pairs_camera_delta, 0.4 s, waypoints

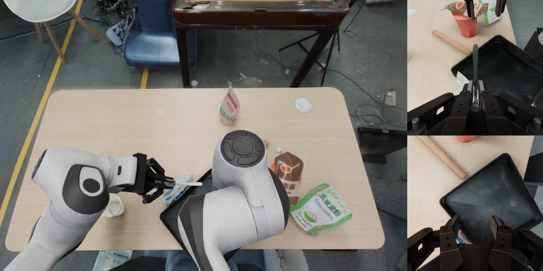R 62 155 646, 1 42 91, 13 90 -41, 47. L -105 144 672, 69 26 68, 1 93 -37, 8. Camera 903, 0 -39 -92

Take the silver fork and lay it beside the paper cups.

R: position x=+36 y=-6 z=+75 rotation rx=-2.5 ry=-5.3 rz=-18.4 grip=-1 | L: position x=-114 y=-27 z=+34 rotation rx=-0.9 ry=+1.0 rz=+0.6 grip=-7
